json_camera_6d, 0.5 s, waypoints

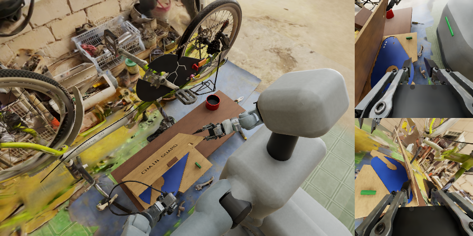R 97 102 1254, -95 30 10, -31 -94 -11, 34. L -4 375 1105, 49 -13 86, 68 67 -30, 33. Camera 1436, 0 -55 -84
{"right": {"position": [0.097, 0.102, 1.254], "rotation": [-0.060, 0.134, -0.989, -0.309, -0.945, -0.110], "gripper": 0.034}, "left": {"position": [-0.004, 0.375, 1.105], "rotation": [0.536, -0.735, -0.416, 0.684, 0.666, -0.296], "gripper": 0.033}}

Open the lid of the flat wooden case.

{"right": {"position": [0.049, 0.045, 1.255], "rotation": [-0.083, -0.208, -0.975, -0.213, -0.952, 0.222], "gripper": 0.034}, "left": {"position": [-0.002, 0.423, 1.124], "rotation": [0.703, -0.521, -0.484, 0.615, 0.787, 0.045], "gripper": 0.026}}
